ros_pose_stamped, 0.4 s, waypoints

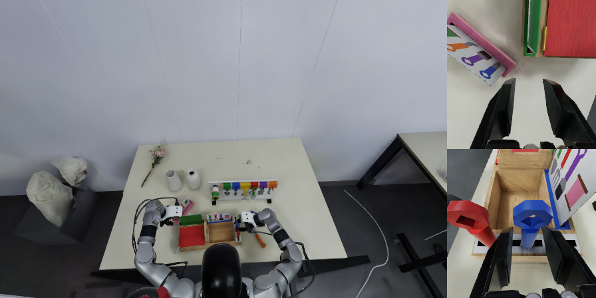R 285 -65 87, -6 86 -51, 100 7 0, 29. L 319 249 115, 3 -23 -97, -100 -7 -1, 30. Camera -54 -19 1076, 65 0 -76, -4 -100 -3
right_pose: {position: {x: 0.2853, y: -0.0647, z: 0.0870}, orientation: {x: -0.593, y: -0.635, z: -0.336, w: 0.363}}
right_gripper: {position: 0.0293}
left_pose: {position: {x: 0.3187, y: 0.2490, z: 0.1149}, orientation: {x: 0.727, y: -0.677, z: 0.091, w: 0.075}}
left_gripper: {position: 0.0297}

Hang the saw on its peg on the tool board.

right_pose: {position: {x: 0.2856, y: -0.0645, z: 0.0882}, orientation: {x: -0.594, y: -0.635, z: -0.334, w: 0.365}}
right_gripper: {position: 0.0000}
left_pose: {position: {x: 0.3185, y: 0.2490, z: 0.1150}, orientation: {x: 0.726, y: -0.677, z: 0.091, w: 0.075}}
left_gripper: {position: 0.0300}
